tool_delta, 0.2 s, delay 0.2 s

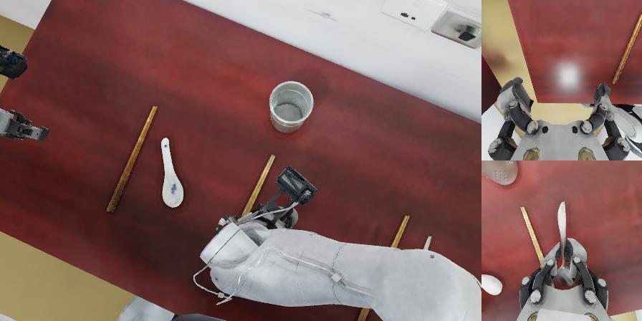R 84 1091 124, 37 84 41, 74 0 -67, 8. L -428 1014 291, 8 98 19, 92 0 -39, 120. Camera 1142, 0 98 21, 100 0 0

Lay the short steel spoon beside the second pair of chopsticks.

R477498506500500500492 L500500500500500500499
